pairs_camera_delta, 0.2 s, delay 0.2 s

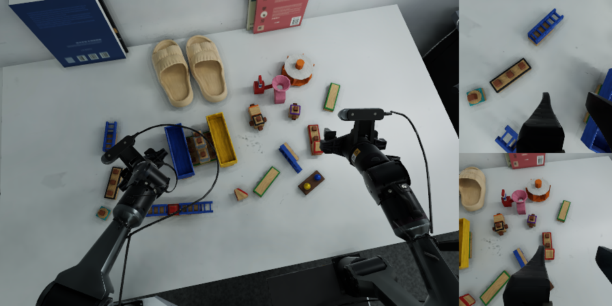R 272 -50 763, -1 -43 90, 100 -2 0, 67. L -238 31 848, -34 -11 93, 73 -65 19, 51. Camera 930, 0 -29 -96

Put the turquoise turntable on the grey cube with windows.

R: position x=+0 y=+0 z=+0 grip=+1 | L: position x=-54 y=+49 z=+2 rotation rx=+0.9 ry=-2.6 rz=-9.2 grip=+1
